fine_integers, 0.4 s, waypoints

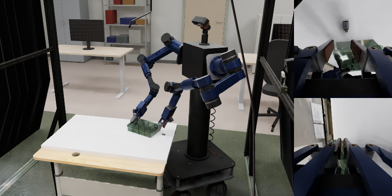R 452 -78 38, 72 61 -34, -22 -26 -94, 5. L 301 105 48, 21 -34 -92, 86 51 1, 40. Camera 980 1676 882, -32 -88 -34, -94 34 0
45202,-7791,3813,-18108,7774,-6156,520,30122,10470,4840,13764,23991,-2823,3964

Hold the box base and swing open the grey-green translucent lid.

45219,-7749,3809,-18111,7776,-6137,0,30342,10153,4840,13715,23995,-2782,4040
